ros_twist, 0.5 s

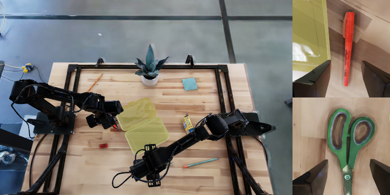R -227 -20 61, -1 12 -99, 99 11 0, 50. L 18 200 61, 7 -15 -99, -45 88 -16, 37. Camera -312 -10 1042, 42 1 -91, 1 -100 -1

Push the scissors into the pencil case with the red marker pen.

right_twist: {linear: {x: 0.004, y: -0.022, z: -0.030}, angular: {x: 0.00, y: 0.00, z: 0.00}}
right_gripper: {position: 0.049}
left_twist: {linear: {x: 0.002, y: -0.002, z: -0.040}, angular: {x: 0.00, y: 0.00, z: -0.03}}
left_gripper: {position: 0.036}
